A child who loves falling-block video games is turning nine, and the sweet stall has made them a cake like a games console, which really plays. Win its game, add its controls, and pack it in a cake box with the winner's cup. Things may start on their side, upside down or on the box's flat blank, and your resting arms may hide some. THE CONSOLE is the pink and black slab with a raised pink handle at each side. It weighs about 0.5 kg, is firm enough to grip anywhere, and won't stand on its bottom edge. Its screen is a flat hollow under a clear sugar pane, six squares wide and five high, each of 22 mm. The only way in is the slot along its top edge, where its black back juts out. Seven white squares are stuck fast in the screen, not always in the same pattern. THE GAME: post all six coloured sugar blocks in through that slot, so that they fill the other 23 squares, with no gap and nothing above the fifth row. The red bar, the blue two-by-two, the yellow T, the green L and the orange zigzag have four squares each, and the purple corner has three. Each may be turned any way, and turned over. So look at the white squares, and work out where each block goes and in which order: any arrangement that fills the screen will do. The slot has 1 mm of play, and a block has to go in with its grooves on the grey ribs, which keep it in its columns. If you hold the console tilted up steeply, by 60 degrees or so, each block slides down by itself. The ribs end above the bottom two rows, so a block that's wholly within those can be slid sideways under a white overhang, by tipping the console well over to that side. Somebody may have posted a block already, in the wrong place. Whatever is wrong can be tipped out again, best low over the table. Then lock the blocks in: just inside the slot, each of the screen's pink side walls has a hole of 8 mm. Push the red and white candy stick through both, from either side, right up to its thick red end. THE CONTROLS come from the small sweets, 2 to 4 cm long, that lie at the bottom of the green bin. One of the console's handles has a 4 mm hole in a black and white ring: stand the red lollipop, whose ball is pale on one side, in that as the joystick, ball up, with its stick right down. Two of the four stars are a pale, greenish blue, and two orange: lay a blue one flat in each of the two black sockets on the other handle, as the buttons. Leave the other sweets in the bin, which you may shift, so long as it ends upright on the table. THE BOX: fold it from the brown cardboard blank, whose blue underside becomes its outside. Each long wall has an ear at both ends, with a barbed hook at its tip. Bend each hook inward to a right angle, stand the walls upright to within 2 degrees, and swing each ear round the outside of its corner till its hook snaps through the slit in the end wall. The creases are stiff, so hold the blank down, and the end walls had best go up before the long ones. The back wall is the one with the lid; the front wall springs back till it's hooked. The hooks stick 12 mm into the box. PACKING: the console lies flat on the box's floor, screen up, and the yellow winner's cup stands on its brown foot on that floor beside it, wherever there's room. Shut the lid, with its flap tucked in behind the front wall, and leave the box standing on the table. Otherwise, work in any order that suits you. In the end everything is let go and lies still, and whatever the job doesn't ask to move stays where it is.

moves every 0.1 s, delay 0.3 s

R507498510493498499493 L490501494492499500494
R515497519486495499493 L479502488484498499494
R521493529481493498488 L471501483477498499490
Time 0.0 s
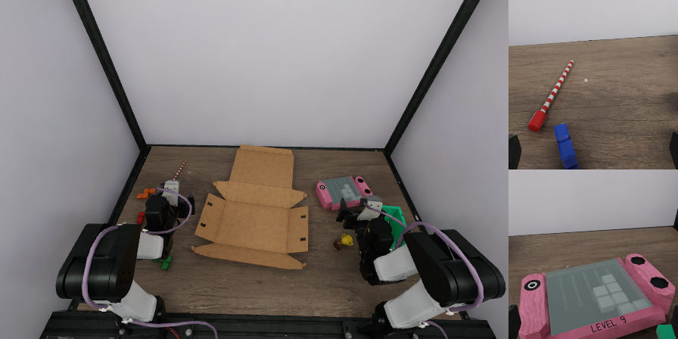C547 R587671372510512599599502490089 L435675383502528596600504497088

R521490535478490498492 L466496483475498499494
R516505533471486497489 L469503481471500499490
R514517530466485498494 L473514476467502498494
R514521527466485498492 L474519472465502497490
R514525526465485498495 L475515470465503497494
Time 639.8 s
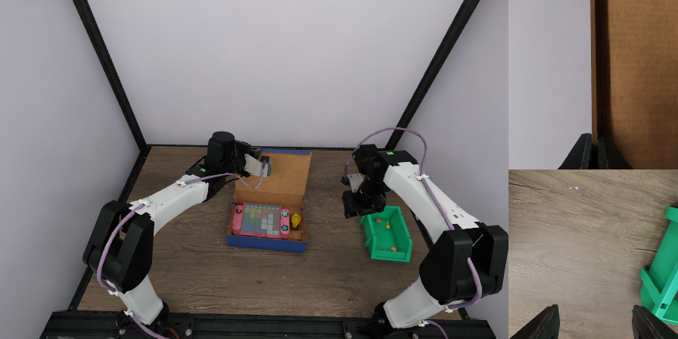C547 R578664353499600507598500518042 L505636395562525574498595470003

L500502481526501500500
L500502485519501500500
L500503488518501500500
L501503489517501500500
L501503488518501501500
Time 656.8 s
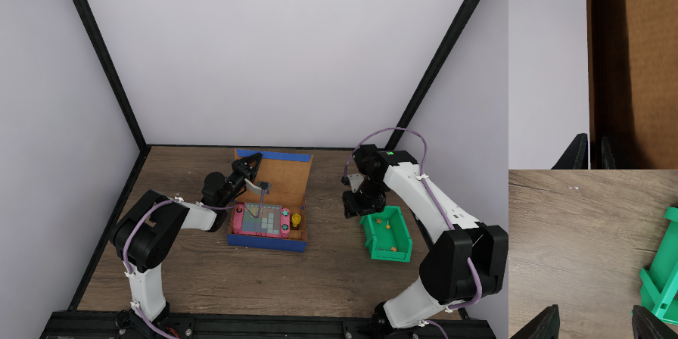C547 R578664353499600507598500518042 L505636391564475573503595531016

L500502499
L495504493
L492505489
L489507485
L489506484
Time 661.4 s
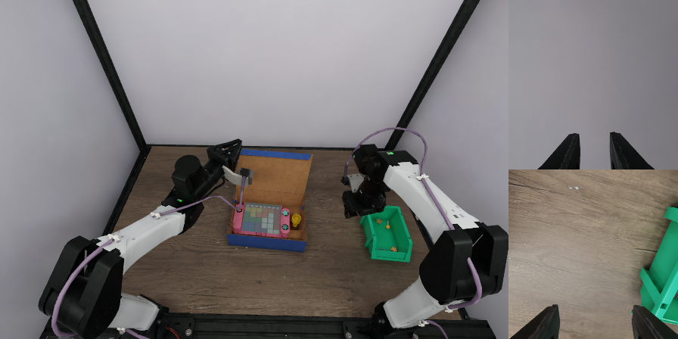C547 R578664353499600507598500518042 L490617384558489581500599514016

L512543543458491505500
L515543542459491505500
L510537527468493503500
L509536524469493503500
L511535523468493503500
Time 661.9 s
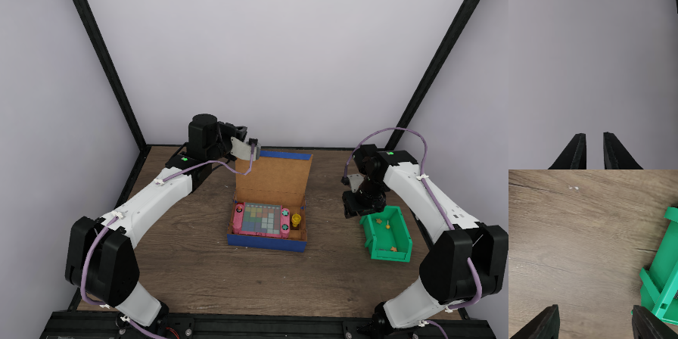C547 R578664353499600507598500518042 L494617400552523582496597476010

L511524521474494502500
L512527521474494503495
L510535516471494504495
L508539510474495504495
L504555498475496505500
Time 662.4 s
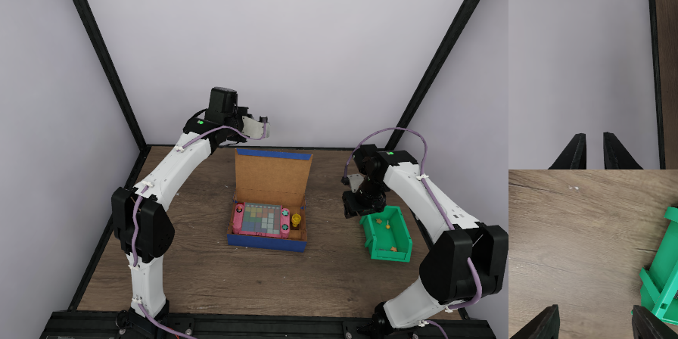C547 R578664353499600507598500518042 L498621413545545577496587451008

L497577481472497509500
L498568481477498508500
L499549475483499506500
L500537467487499504500
L499515456490499503500
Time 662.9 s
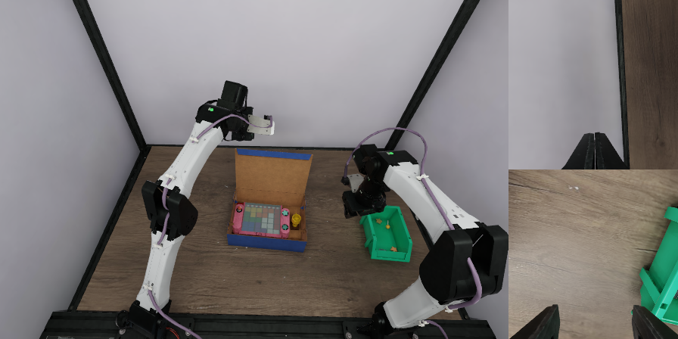C547 R578664353499600507598500518042 L500631418539563567495574433000

L499505447491499502500
L500501461493498501500
L498498460493497501500
L497498457491496502500
L497504461490497503500
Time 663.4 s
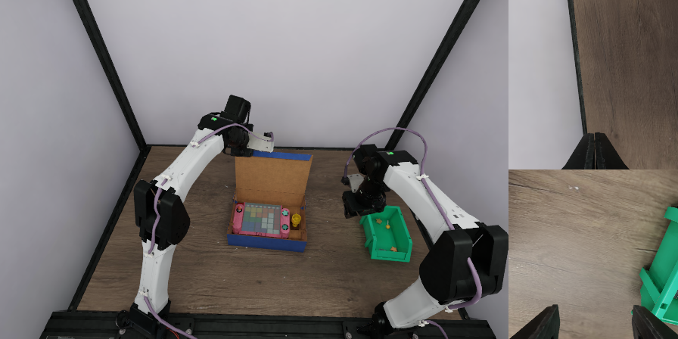C547 R578664353499600507598500518042 L499641406536573558490565425000

L496506454487496504500
L495512448483496506500
L494515454484496506500
L493521447480496507500
L492527442478496508500
